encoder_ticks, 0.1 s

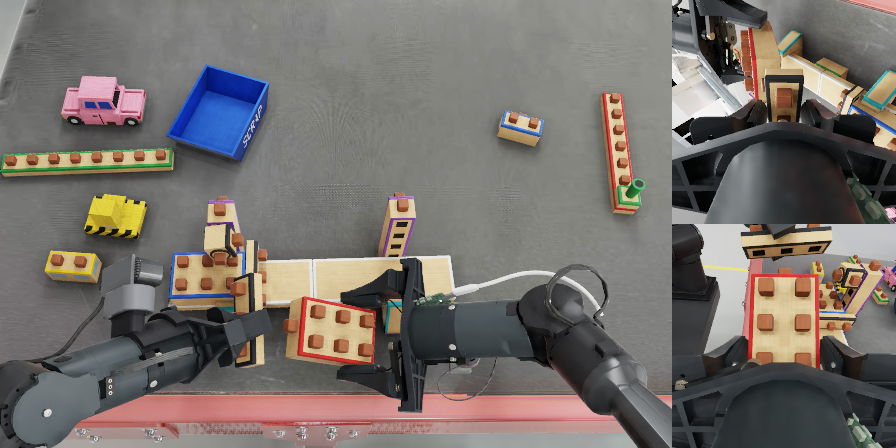R joints 13 74 -37 74 54 58, 213 -54 148, 14 85 -51, 99 -8 13, 63. L joints -30 57 -44 -36 34 -20, 209 65 201, 45 -69 -57, 8 66 -74, 31. Camera -6 -4 840, 46 -5 -88, -4 -100 3
2195,2886,1632,2890,2667,2709,63,1703,2695,1546,1642,2435,1823,31

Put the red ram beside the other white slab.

2196,2916,1645,2915,2696,2704,23,1693,2702,1553,1607,2423,1823,0
